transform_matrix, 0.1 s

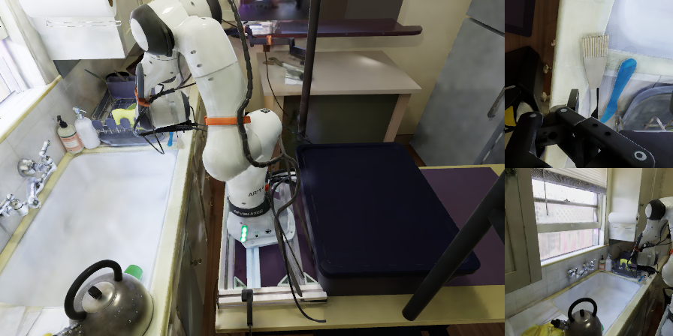R 326 -477 92, 15 -36 -92, 97 25 6, 85. Camera -13 617 852, -1 -75 -67, -100 1 0
matrix: -0.207 0.966 0.154 0.326 0.899 0.250 -0.359 -0.477 -0.385 0.065 -0.921 0.092; gripper: 0.085

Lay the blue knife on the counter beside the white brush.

matrix: -0.218 0.969 0.113 0.311 0.857 0.246 -0.452 -0.462 -0.466 -0.002 -0.885 0.106
